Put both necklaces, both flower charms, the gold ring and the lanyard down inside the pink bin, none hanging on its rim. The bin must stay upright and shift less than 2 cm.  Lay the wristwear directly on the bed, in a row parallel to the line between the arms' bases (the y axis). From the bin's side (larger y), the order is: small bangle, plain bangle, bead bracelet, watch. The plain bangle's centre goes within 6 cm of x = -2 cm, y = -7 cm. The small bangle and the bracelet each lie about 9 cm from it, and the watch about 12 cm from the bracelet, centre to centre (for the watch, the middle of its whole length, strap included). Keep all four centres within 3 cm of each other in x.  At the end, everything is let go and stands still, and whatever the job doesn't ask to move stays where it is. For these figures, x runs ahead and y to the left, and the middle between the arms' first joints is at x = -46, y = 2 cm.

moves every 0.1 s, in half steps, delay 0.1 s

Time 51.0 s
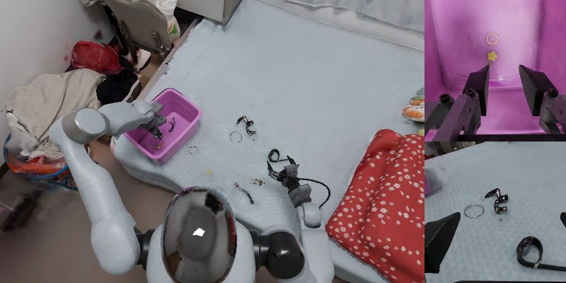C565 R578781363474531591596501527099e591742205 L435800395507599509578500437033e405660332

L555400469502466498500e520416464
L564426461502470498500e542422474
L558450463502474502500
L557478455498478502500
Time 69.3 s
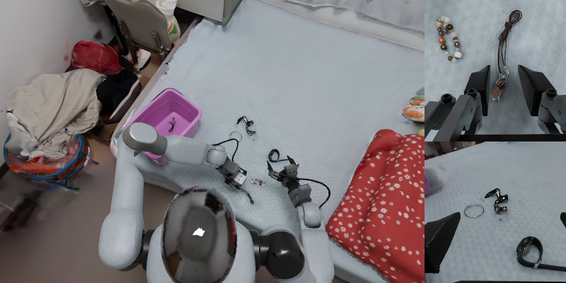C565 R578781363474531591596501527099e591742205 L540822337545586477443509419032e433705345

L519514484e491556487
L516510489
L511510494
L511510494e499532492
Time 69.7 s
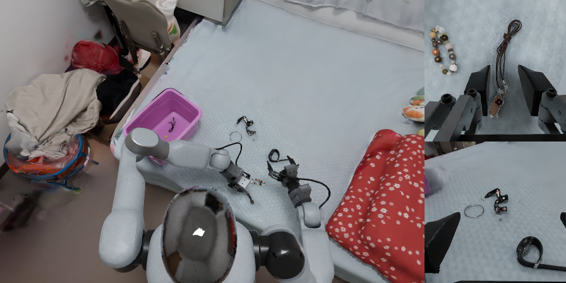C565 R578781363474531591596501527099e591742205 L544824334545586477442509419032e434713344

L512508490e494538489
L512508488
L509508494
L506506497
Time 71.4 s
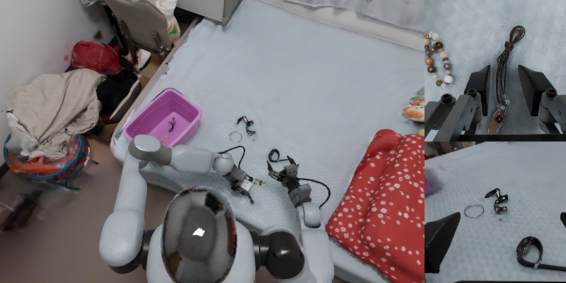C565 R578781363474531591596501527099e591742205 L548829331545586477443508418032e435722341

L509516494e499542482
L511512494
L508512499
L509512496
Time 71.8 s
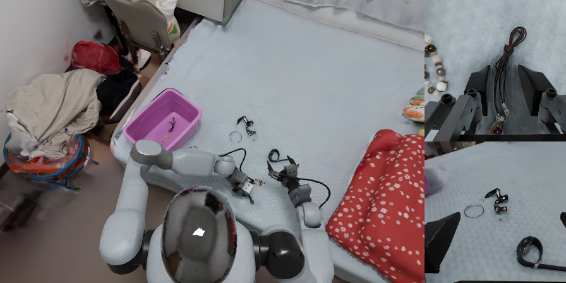C565 R578781363474531591596501527099e591742205 L550833331545586477443508418032e436728338

L511512492e504528487
L507510495e499530484
L505502495
hold
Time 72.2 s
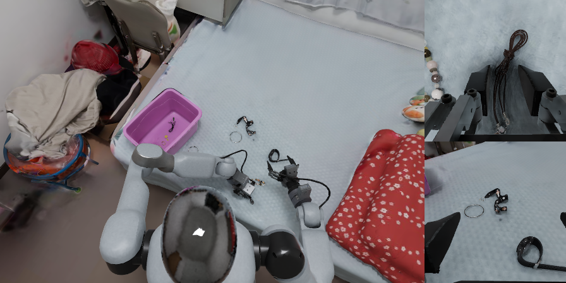C565 R578781363474531591596501527099e591742205 L551835329545586477442508419032e436732337

hold
hold
hold
L500500500500500500468
L500500500500500500468
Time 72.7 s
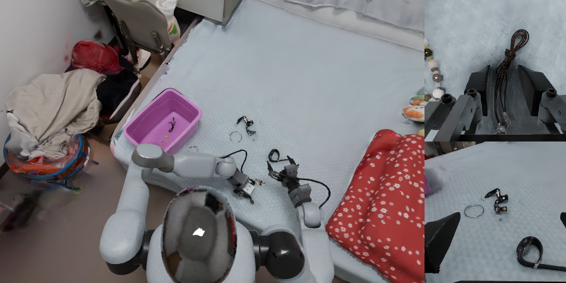C565 R578781363474531591596501527099e591742205 L551835330545586477442509419027e436732336

L500500500500500500479
L500500500500500500490
L500500500500500500490
L500500500500500500490
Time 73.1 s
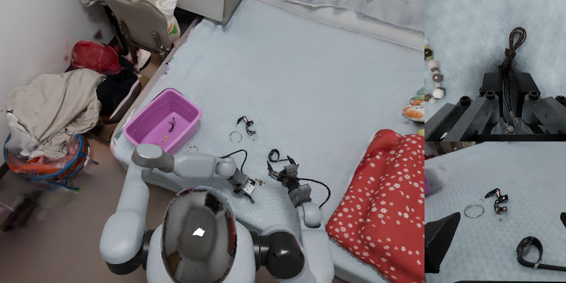C565 R578781363474531591596501527099e591742205 L551835330545586477442509419011e436732337

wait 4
L495482507
L488464514
L476442535
L464432546500498500490e448474506
L453426562502490500490e435476500
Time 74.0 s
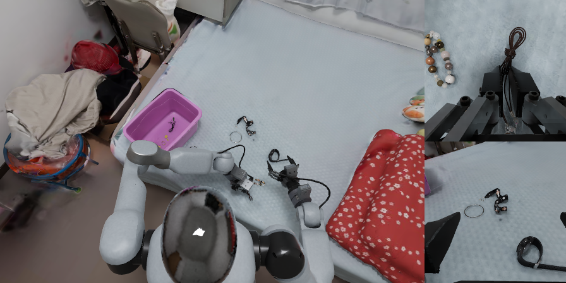C565 R578781363474531591596501527099e591742205 L547827334545586477443508418011e431728338

L449424563500484498490
L443424566500482498490
L444428570500482500490
L442432568500480500490
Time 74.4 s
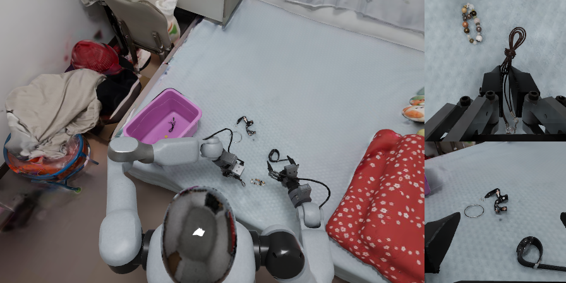C565 R578781363474531591596501527099e591742205 L535813348547586482453507412011e417721338

L440432570500476500490
L437438567500476500490
L443442566500476500490
L450452556500480500490
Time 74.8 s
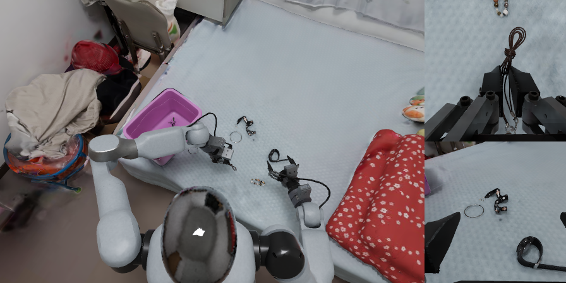C565 R578781363474531591596501527099e591742205 L522800362549586490469507405011e405714335

L456460549500482500490
L459466542498482500490
L459466542500482500490
L456466547500482500490
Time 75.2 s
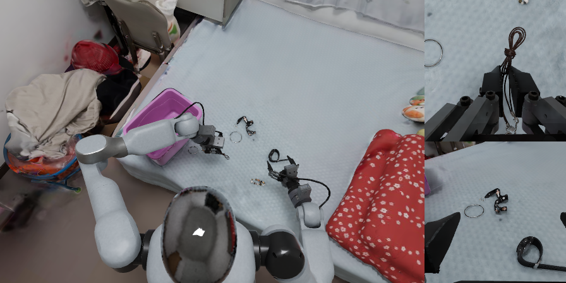C565 R578781363474531591596501527099e591742205 L512792372550587496483505402011e397710333

L458466547500482498490e474464493
L456468549500482498490e476460492
L449472550500482502490
L450474548500482502490
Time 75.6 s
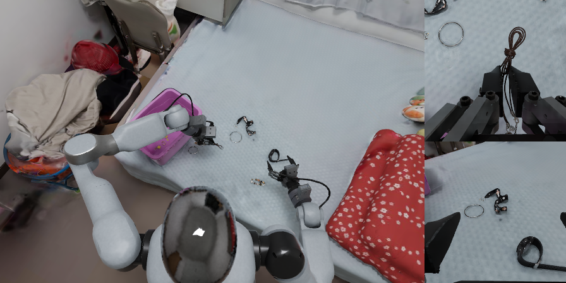C565 R578781363474531591596501527099e591742205 L503786382551586502496505400011e392705330

L452474548500482500490
L452474550500480500490
L450476550500480500490e484466491
L450478550500482500490e486462492
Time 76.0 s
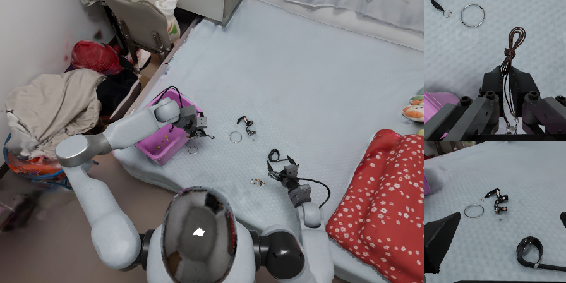C565 R578781363474531591596501527099e591742205 L493781391550586508510504401011e388702328

L443482554500482502490
L445486551500480500490
L447490551500482500490
L445492553500482500490e493476497
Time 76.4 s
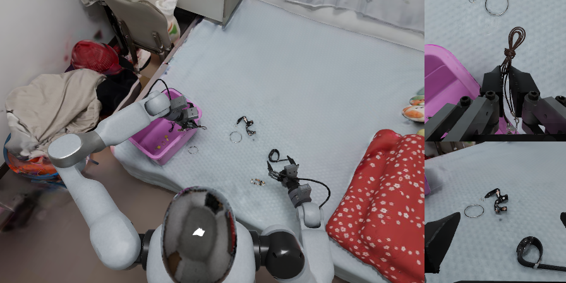C565 R578781363474531591596501527099e591742205 L483778401548587514522503403011e385697326

L445492553500482500490e496472499
L441504556500482502490
L445514553500482500490
L446520549500484500490
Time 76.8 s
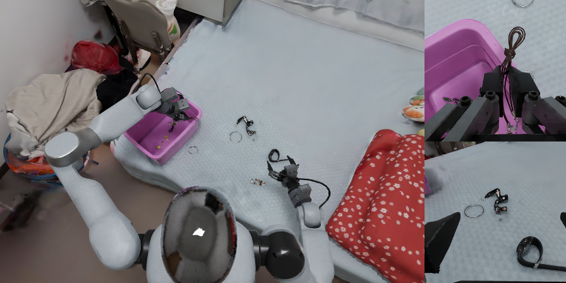C565 R578781363474531591596501527099e591742205 L472777411546587520534503406011e385694326

L453536542498486500490e507500507
L459550540498486500490e512504510
L462554538500486500490
L475560529500486500490
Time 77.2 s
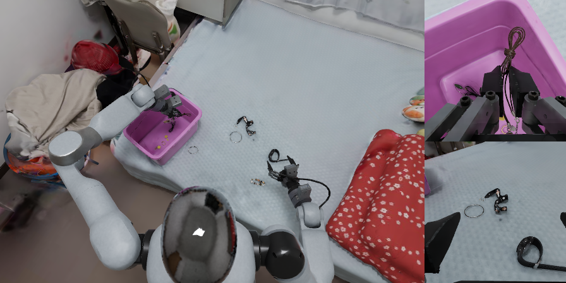C565 R578781363474531591596501527099e591742205 L463785420544587524544502410011e386696327

L482570522498488500490
L493570518500492498490
L493570516500492500490
L494574509498494500490e525526514
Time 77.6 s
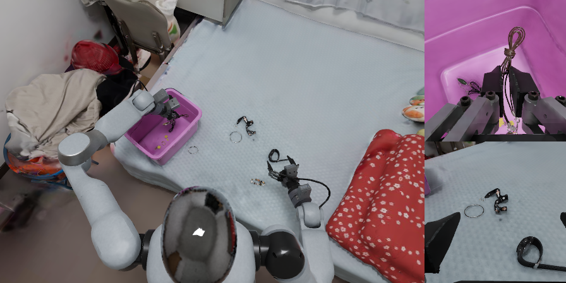C565 R578781363474531591596501527099e591742205 L459798424542586527551502414011e389703329

L501572508500496500490e527526515
L495576507
L500576502
L502572502
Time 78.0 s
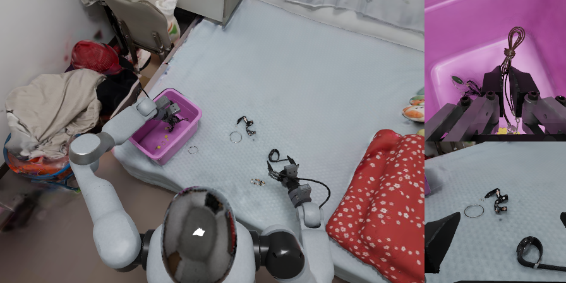C565 R578781363474531591596501527099e591742205 L459812426542586528553502415011e394709331

L498544502
L496538503
L503536504
L506540497
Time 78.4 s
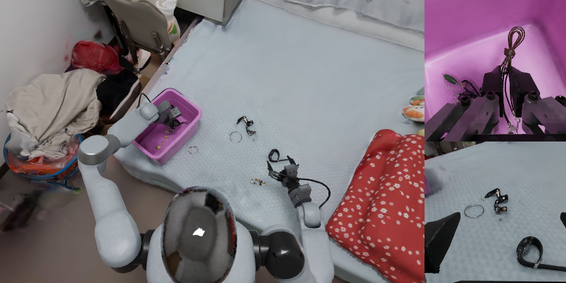C565 R578781363474531591596501527099e591742205 L459822427542586529554502416011e398714332

L502534498
L500526500
L502522500
L504518499
